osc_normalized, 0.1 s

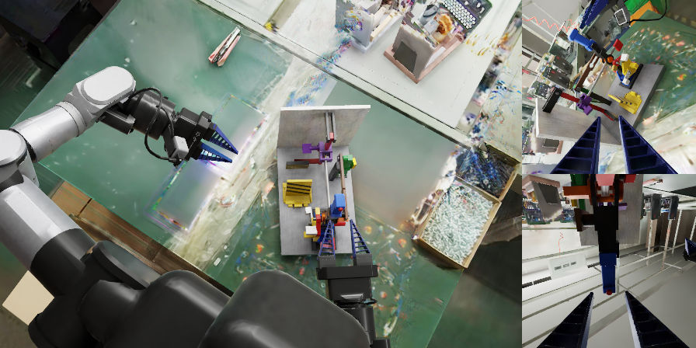R 324 -40 274, 82 57 -2, -57 82 0, 42. L 338 242 241, 13 -92 -37, -73 16 -66, 25. Camera 118 25 1130, 24 15 -96, 53 -85 0

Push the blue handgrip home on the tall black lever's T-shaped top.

[0.035, 0.027, -0.008, 0.000, 0.000, 0.000, 0.16, 0.000, 0.000, 0.000, 0.000, 0.000, 0.000, 0.50]
